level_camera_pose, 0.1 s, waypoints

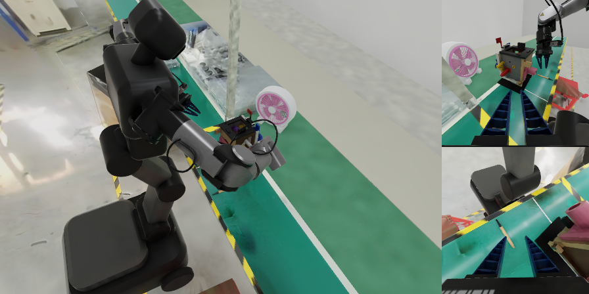R 53 992 762, -52 82 22, 13 -18 98, 40. L -104 881 1063, 84 28 -47, -48 -2 -88, 18. Camera 1081, 1 73 69, 100 -1 0
R513748440448582522513482598040 L474720516584528453452498412018

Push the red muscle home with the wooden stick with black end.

R514749440456589510491484598040 L474720516584528453452498413019
